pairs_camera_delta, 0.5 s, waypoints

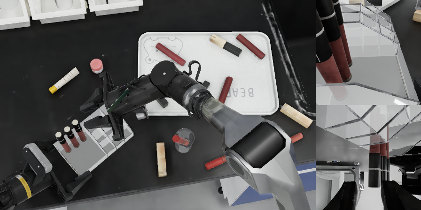R -160 25 918, -85 37 39, 25 91 -32, 23. L -210 133 973, 68 -38 62, 66 68 -32, 93. Camera 968, 0 -41 -91

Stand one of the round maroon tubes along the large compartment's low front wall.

R: position x=+110 y=-31 z=+3 rotation rx=+24.1 ry=+18.5 rz=-10.3 grip=+12 | L: position x=+0 y=+0 z=+0 rotation rx=+0.0 ry=+0.0 rz=-0.1 grip=-10
